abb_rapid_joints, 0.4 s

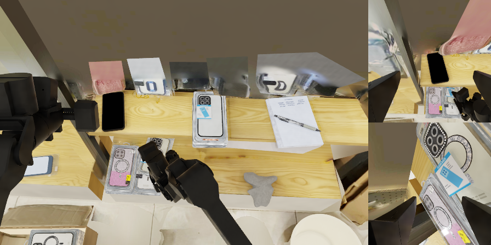R joints 40 156 68 50 2 98, 403 101 94, 63 48 -61, -54 -29 -79, 54. L joints 0 69 73 -44 1 1, 352 229 543, 77 -1 -64, -2 -100 0, 86. Camera -1 -49 1100, 49 2 -87, 2 -100 -1
T_ROB_R: MoveAbsJ [40.3,155.7,68.0,50.2,2.5,97.7], vmax, fine, tool0;
T_ROB_R: g_MoveTo 54.0;
T_ROB_L: MoveAbsJ [0.4,69.3,73.2,-43.5,0.8,1.2], vmax, fine, tool0;
T_ROB_L: g_MoveTo 86.0;

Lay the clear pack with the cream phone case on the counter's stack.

T_ROB_R: MoveAbsJ [39.4,157.1,69.8,49.7,1.6,97.0], vmax, fine, tool0;
T_ROB_R: g_MoveTo 54.4;
